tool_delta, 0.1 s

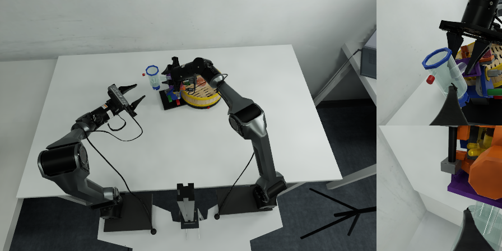R -113 748 625, -72 63 29, 4 45 -89, 34. L -209 703 518, 70 13 70, 57 48 -67, 47. Camera 924, -1 89 46, 100 1 0

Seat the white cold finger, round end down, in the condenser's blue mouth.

R503500474500500500501 L500500500500500500501
